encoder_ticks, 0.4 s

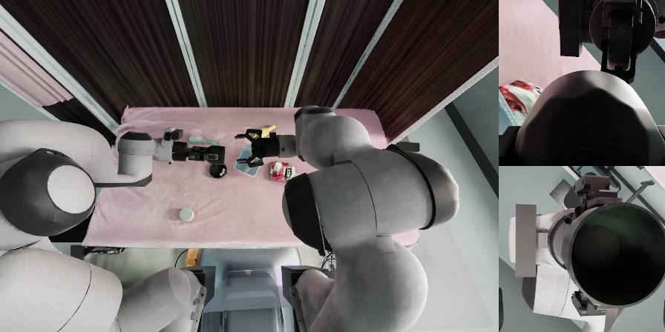R joints 36 28 -33 -127 99 82 -59, 494 40 219, -4 100 -5, -72 -6 -69, 85. L joints 31 22 -18 -129 -68 98 56, 483 130 197, 1 -98 -20, -66 -15 73, 68. Camera 119 -5 877, 42 0 -91, 0 -100 0
2454,2365,1675,600,3179,2976,1382,85,2405,2295,1843,575,1271,3167,2687,68

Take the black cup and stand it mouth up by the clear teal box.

2435,2406,1693,631,3199,2939,1360,85,2432,2365,1836,614,1217,3078,2748,29
